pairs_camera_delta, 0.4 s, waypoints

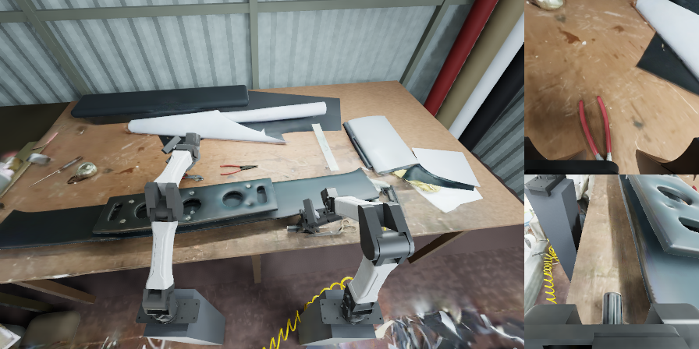R 151 228 911, -83 39 41, -11 -82 56, 23. L -377 -31 1071, -64 10 76, 47 -74 48, 66. Camera 872, 0 -63 -77

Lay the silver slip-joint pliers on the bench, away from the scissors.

R: position x=+0 y=+0 z=+0 grip=+15 | L: position x=-4 y=+2 z=+6 rotation rx=+0.3 ry=-0.9 rz=-0.5 grip=-1
